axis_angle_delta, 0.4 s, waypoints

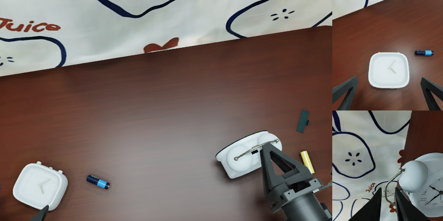R 432 -143 152, 95 26 -18, -17 -5 -98, 21. L 414 312 87, 63 -36 -69, -50 -87 -1, 99. Camera 352 48 739, 29 -4 -96, -13 -99 0

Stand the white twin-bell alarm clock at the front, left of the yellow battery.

right position: -3.2 -0.7 3.3; rotation: -0.46 -0.07 -0.89 0.3; gripper: 3.6
left position: 0.0 0.0 0.0; rotation: -0.56 -0.67 -0.49 0.2; gripper: 10.0
